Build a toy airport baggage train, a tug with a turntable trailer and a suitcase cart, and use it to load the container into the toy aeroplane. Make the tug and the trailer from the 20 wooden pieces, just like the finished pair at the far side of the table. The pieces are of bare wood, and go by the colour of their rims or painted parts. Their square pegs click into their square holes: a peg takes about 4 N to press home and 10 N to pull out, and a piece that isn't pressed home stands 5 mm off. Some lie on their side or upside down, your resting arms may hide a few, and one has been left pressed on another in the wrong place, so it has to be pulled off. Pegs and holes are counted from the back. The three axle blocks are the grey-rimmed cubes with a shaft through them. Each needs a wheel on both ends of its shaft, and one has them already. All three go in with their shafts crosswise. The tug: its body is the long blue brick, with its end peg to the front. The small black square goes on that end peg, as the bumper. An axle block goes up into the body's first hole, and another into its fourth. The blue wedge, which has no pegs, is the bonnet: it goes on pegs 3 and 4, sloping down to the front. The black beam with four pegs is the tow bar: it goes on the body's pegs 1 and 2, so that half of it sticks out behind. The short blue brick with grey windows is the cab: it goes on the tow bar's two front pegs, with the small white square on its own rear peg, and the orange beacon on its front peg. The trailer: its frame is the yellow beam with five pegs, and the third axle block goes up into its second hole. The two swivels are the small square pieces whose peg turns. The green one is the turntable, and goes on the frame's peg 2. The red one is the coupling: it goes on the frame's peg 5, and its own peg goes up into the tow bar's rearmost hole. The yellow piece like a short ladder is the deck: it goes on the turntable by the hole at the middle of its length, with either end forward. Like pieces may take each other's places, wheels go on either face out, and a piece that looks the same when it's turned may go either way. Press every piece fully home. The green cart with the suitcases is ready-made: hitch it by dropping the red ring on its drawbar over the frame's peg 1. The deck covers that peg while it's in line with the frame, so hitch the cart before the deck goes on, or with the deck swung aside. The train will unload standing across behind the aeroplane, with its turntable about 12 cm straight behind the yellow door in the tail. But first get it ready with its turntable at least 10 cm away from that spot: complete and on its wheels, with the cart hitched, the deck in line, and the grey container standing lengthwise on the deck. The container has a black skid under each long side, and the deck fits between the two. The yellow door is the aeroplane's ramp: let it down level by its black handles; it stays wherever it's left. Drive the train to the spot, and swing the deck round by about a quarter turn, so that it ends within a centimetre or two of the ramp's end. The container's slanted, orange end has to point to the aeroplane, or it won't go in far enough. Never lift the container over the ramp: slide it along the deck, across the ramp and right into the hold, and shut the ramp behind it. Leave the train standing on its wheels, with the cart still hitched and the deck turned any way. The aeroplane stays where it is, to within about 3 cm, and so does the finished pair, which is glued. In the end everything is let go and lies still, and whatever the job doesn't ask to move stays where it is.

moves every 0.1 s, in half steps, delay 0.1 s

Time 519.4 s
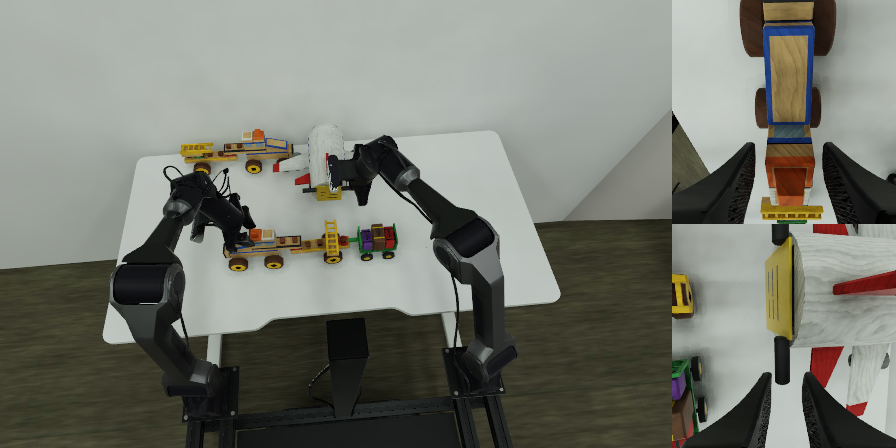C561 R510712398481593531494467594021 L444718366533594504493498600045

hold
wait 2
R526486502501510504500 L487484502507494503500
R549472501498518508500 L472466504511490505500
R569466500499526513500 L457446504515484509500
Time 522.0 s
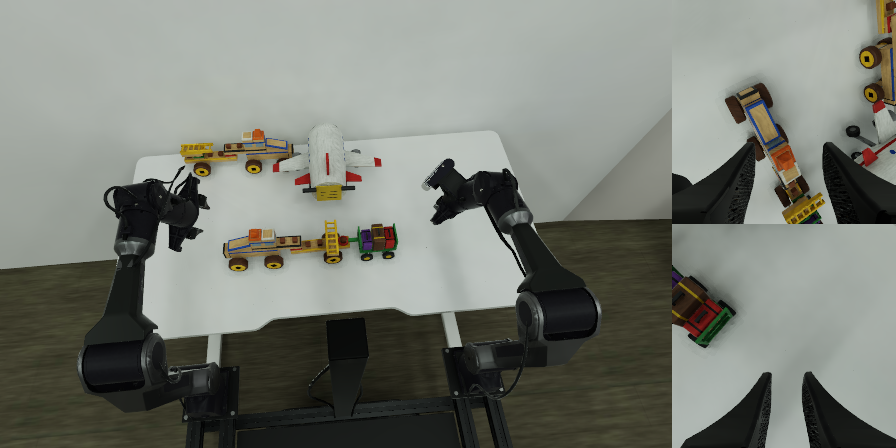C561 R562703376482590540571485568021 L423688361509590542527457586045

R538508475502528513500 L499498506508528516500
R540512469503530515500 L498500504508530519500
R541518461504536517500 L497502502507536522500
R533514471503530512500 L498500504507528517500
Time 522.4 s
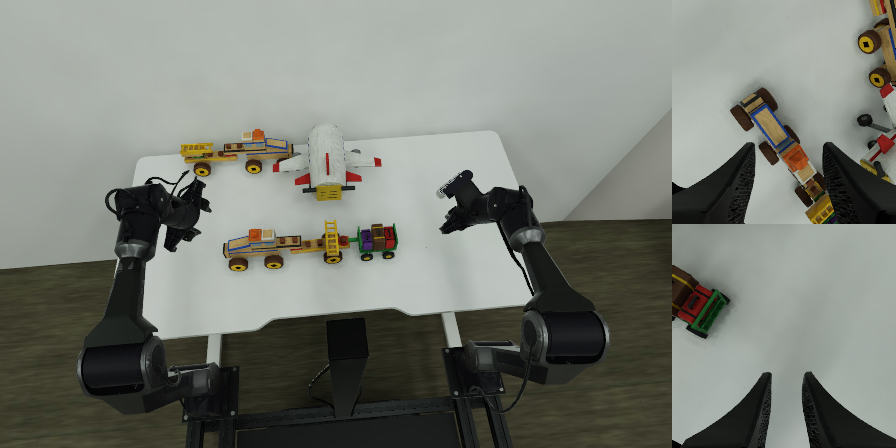C561 R569705369483589542583490556021 L424688360509590543544458579045

R532518469502532513500 L495500503507530517500
R537524461503536515500 L493502500508534519500
R529518471503528512500 L493500500508528516500
R526526473502528511500 L490502499508530516500
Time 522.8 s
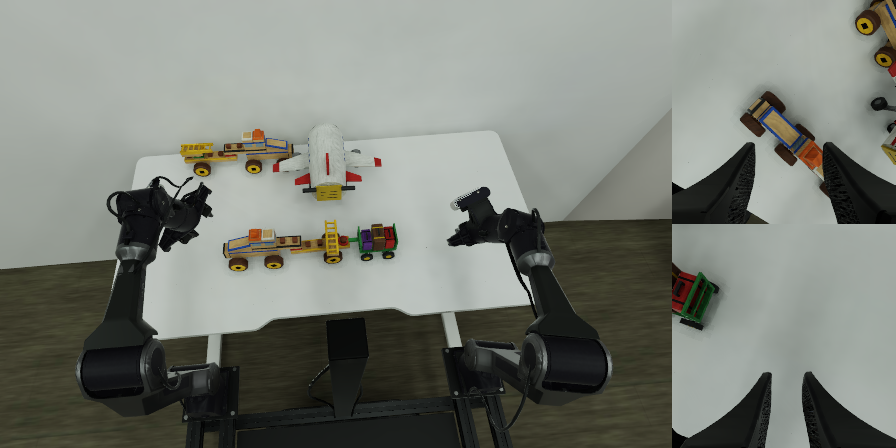C561 R574709361485588544591496540021 L424689359509590542561462569045

R526534473501530512500 L489506498508534519500
R521526481501524509500 L484510494508542523500
R511512495502514506500 L485514491508546523500
R506498506504506502500 L482518488510546522500
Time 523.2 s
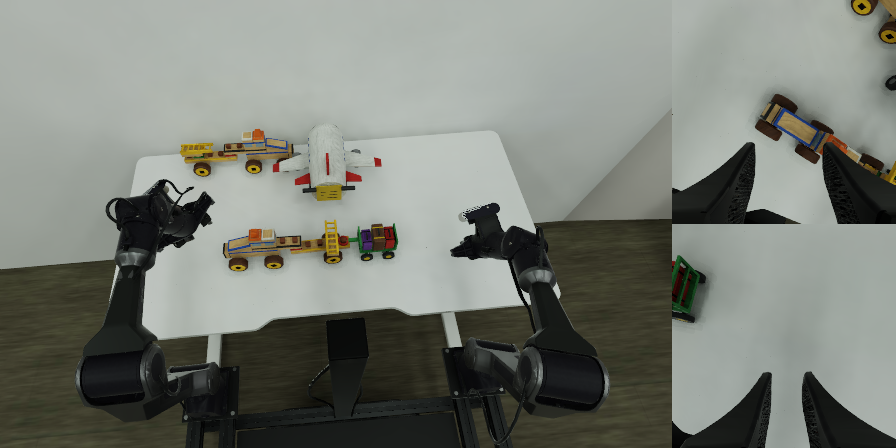C561 R577714356486588545596500529021 L422691357508590542577468555045

R506496508504506502500 L481522486512546521500
R506496508504504502500 L479528483513544523500
R506498508504504502500 L476532482514544522500
R503498505 L475538480515542523500
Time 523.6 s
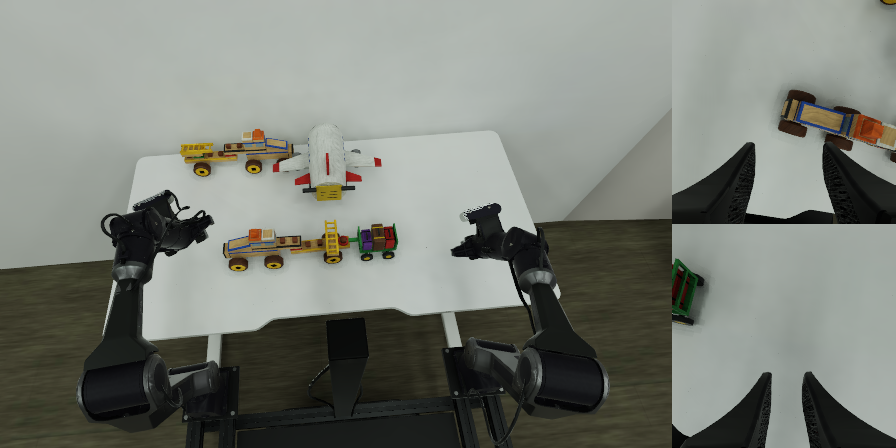C561 R577714356486588546596501527021 L419697352509590542592476532045

R501500504 L477540479517542525500
L483526489515528519500
L488522493514524517500
L489522495513520516500
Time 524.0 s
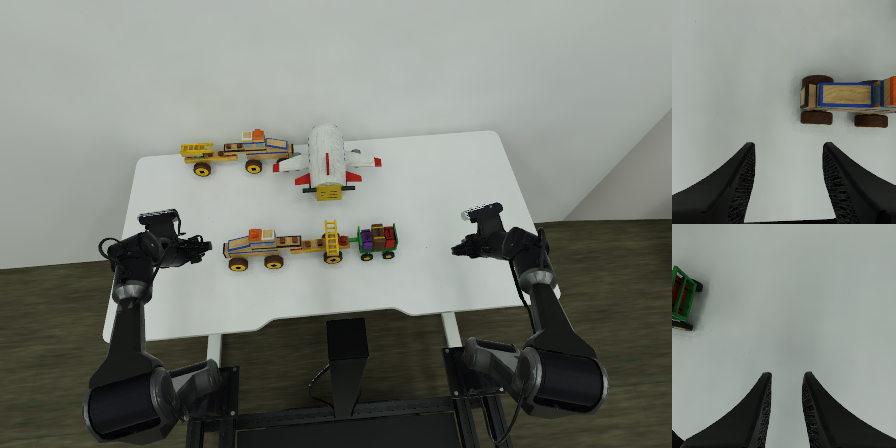C561 R578714357487587547597501526021 L416704347509589545598485510045

L489524495512520514500
L491520497510516512500
L497514499509514511500
L501510502508512509500
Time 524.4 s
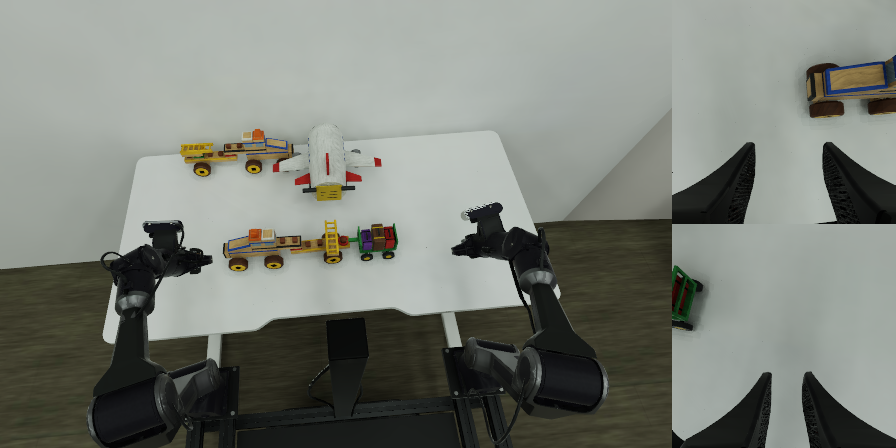C561 R578714357486587547597501526021 L415709345508588547600491499045

L503508505507512507500
L506508506506512508500
L506508506506512508500
L506506506506510506500
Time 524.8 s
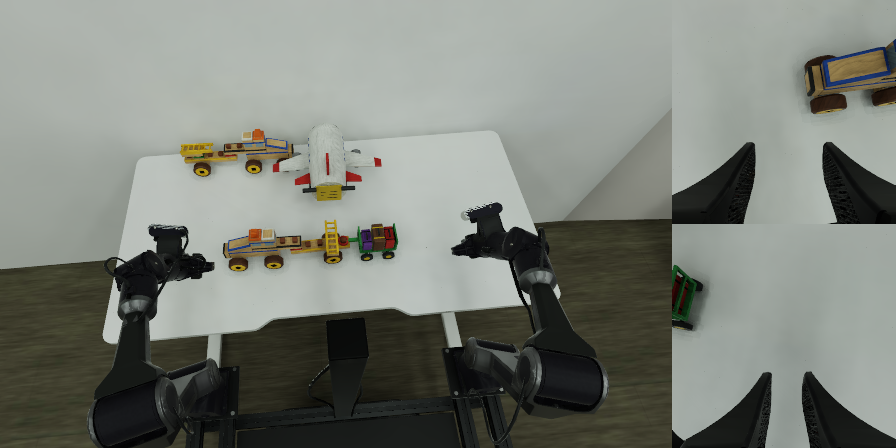C561 R578714357486587547597501526021 L416711344508587548600495492045

L502502506506506506500
L500498507505502504500
L500496507
L500494507
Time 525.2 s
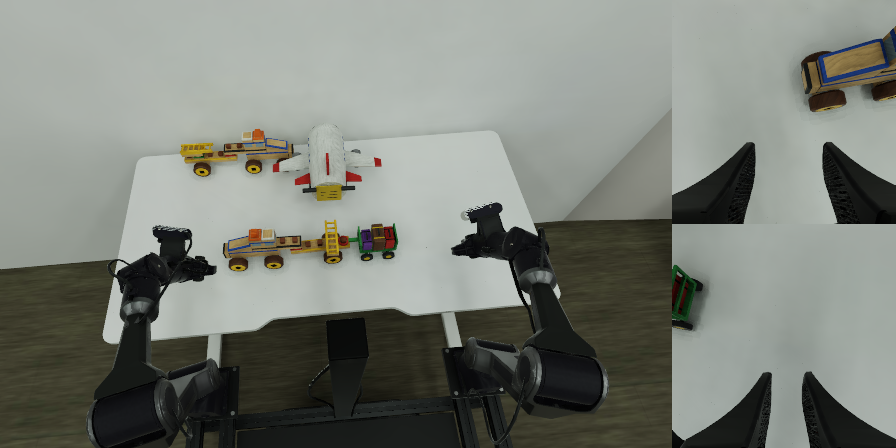C561 R578714357486587547597501526021 L417712344508587548599497489045

L497496507
L497496507
L496496505
L498498504
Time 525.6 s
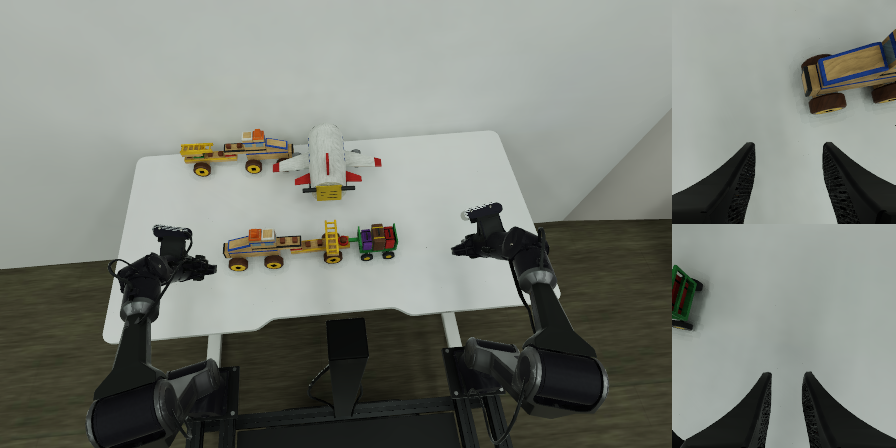C561 R578714357486587547597501526021 L417712344508587549599497489045

hold
hold
hold
hold
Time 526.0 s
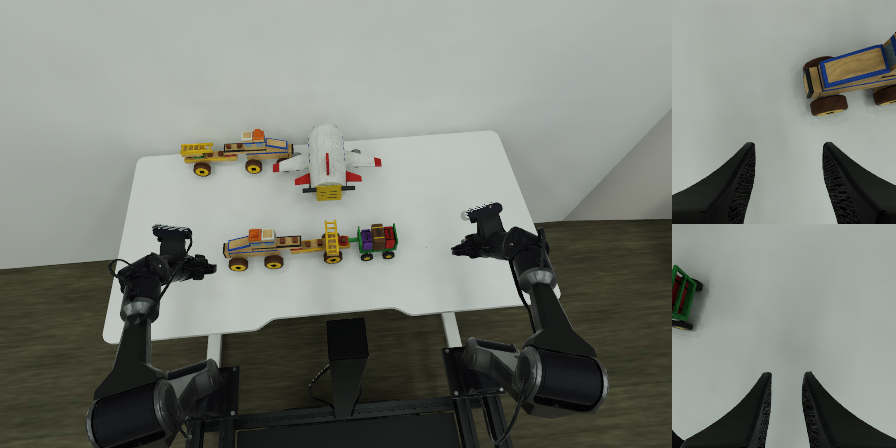C561 R578714357486587547597501526021 L417712345507586550599498489045

hold
hold
hold
hold
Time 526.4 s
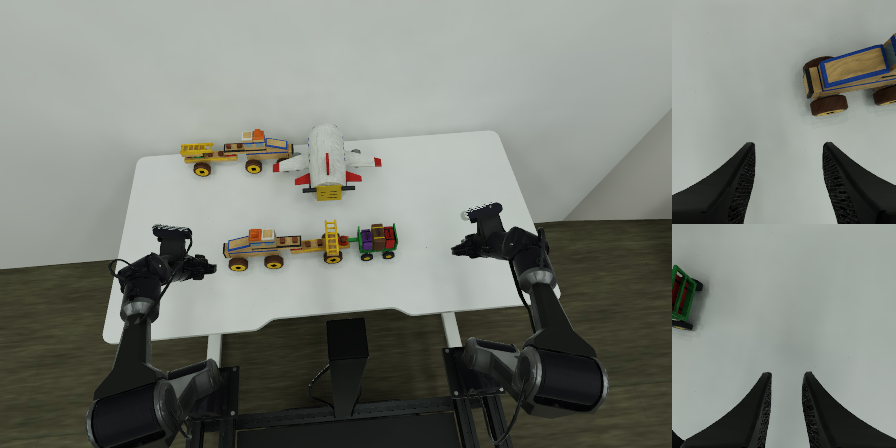C561 R578714357486587547597501526021 L417712345507586550599498489045

hold
hold
hold
hold
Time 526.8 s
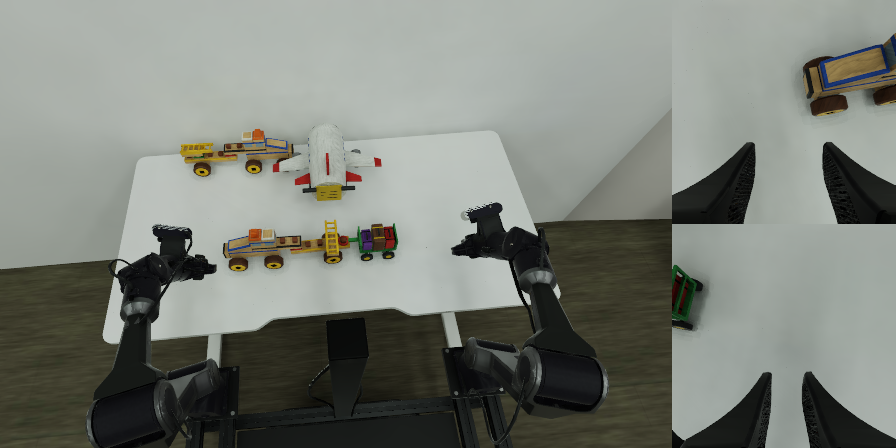C561 R578714357486587547597501526021 L417712345507586550599498489045

hold
hold
hold
hold
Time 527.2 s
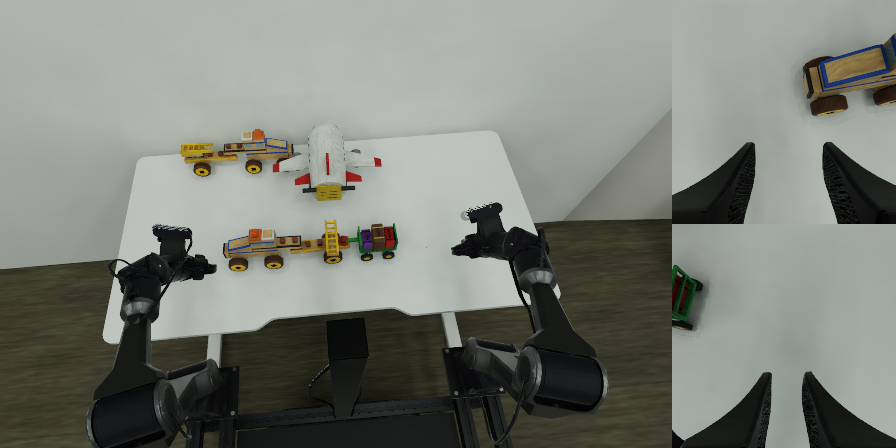C561 R578714357486587547597501526021 L417712345507586550599498489045

done
